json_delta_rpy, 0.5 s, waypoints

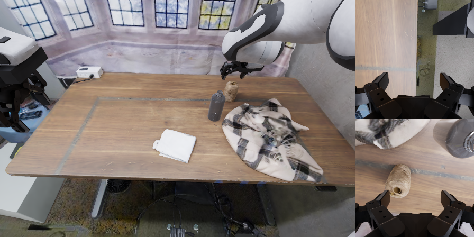R 725 -223 184, 31 7 -95, -18 98 1, 85. L 314 391 333, 1 2 -100, -100 1 -1, 85. Camera 27 38 637, 68 0 -73, 1 -100 1

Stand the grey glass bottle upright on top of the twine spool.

{"right": {"position": {"x": -89.5, "y": 71.8, "z": 7.5}, "rotation": {"roll": -0.6, "pitch": 0.0, "yaw": -0.1}}}
